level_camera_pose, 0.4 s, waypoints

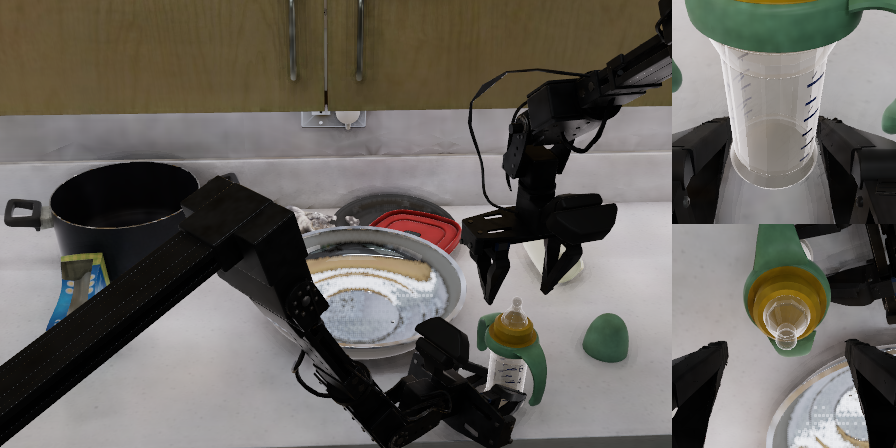R 214 501 720, 0 100 0, -96 1 -28, 65. L 213 647 718, 77 25 58, 60 0 -80, 46. Camera 670, 0 49 87, 100 0 0
R554625430500600500404501472065 L553662430577525558560500420046

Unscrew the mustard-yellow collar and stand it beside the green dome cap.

R554633429501600500404500472065 L553662430578525558560500420000
